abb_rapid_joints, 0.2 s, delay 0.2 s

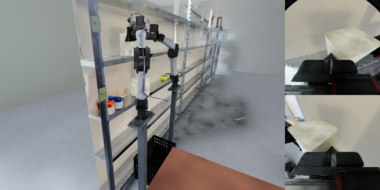R joints 64 100 125 -22 25 -4, 283 11 520, 78 63 4, 62 -78 5, 0. L joints -59 80 113 -39 -39 -4, 267 152 522, 93 -35 -7, -35 -94 1, 0. Camera -417 1185 522, 43 -83 -35, -89 -46 0
T_ROB_R: MoveAbsJ [64.2,100.3,125.0,-22.3,25.3,-4.1], vmax, fine, tool0;
T_ROB_R: g_MoveTo 0.0;
T_ROB_L: MoveAbsJ [-59.4,80.1,113.5,-38.6,-38.7,-3.6], vmax, fine, tool0;
T_ROB_L: g_MoveTo 0.0;

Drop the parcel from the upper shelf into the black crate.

T_ROB_R: MoveAbsJ [67.5,104.7,132.4,-26.5,25.2,-3.9], vmax, fine, tool0;
T_ROB_L: MoveAbsJ [-63.2,83.6,118.3,-41.1,-37.3,-4.5], vmax, fine, tool0;
